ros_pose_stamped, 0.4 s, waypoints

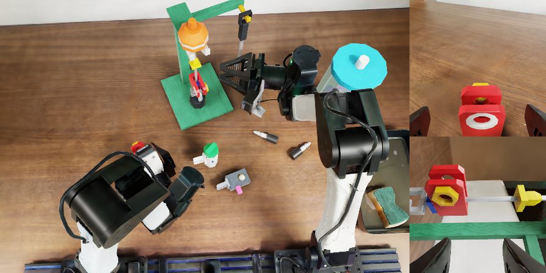R 444 -51 176, 16 99 1, 1 -1 100, 43. L 286 170 45, 83 51 -24, 52 -85 -1, 77. Camera -1 5 890, 36 0 -93, -4 -100 -1
right_pose: {position: {x: 0.4437, y: -0.0514, z: 0.1756}, orientation: {x: 0.061, y: 0.701, z: 0.708, w: 0.054}}
right_gripper: {position: 0.0426}
left_pose: {position: {x: 0.2861, y: 0.1702, z: 0.0453}, orientation: {x: -0.758, y: -0.212, z: -0.594, w: 0.169}}
left_gripper: {position: 0.0773}

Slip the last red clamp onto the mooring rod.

right_pose: {position: {x: 0.4435, y: -0.0513, z: 0.1757}, orientation: {x: 0.061, y: 0.701, z: 0.708, w: 0.055}}
right_gripper: {position: 0.0416}
left_pose: {position: {x: 0.2871, y: 0.1673, z: 0.0400}, orientation: {x: -0.762, y: -0.211, z: -0.591, w: 0.162}}
left_gripper: {position: 0.0783}
